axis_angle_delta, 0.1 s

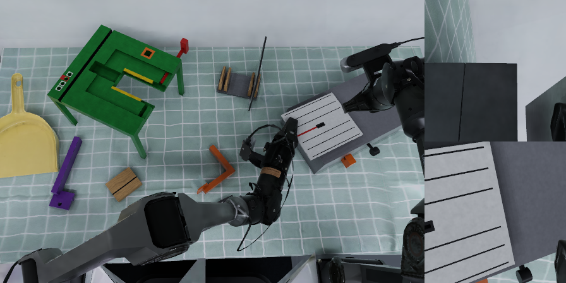R 351 -368 206, 32 -24 -92, 24 -92 32, 0. L 339 -214 112, 91 -40 -6, 5 -4 100, 4. Camera 0 2 847, 37 -3 -93, -1 -100 3

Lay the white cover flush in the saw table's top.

right position: 0.0 0.0 0.0; rotation: 0.89 0.33 0.32 0.1
left position: 0.0 -0.2 2.9; rotation: -0.80 -0.59 0.12 4.3; gripper: 0.0
